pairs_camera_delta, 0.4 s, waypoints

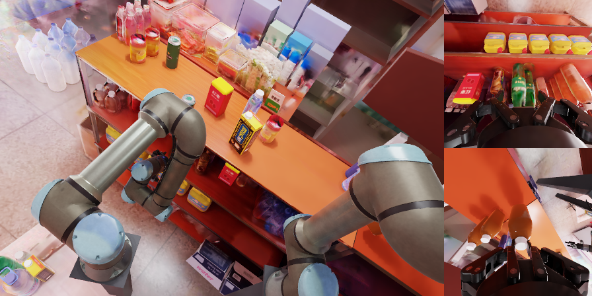R 683 215 929, -38 6 92, -91 12 -39, 29. L -249 53 1312, 22 -13 97, -83 -55 11, 87. Camera 1730, 26 -55 -79

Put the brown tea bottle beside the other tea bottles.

R: position x=+52 y=+30 z=+22 rotation rx=+0.1 ry=+0.0 rz=-0.1 grip=-29 | L: position x=+0 y=+0 z=+0 rotation rx=+0.0 ry=+0.0 rz=+0.0 grip=+1
